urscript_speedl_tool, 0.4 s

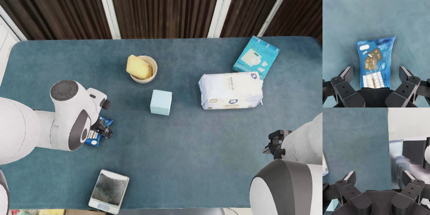R 245 567 88, 0 100 -2, -8 -2 -100, 85. L -250 859 285, 0 100 0, 89 0 -46, 85. Camera 872, -1 92 40, 100 1 0

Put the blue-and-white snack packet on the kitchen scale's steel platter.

speedl(in_tool([0.000, 0.000, 0.000, 0.00, 0.00, 0.00]), a=5) # right
rq_move(0) # right
speedl(in_tool([0.002, -0.001, 0.000, 0.00, 0.00, -0.01]), a=5) # left
rq_move(76) # left
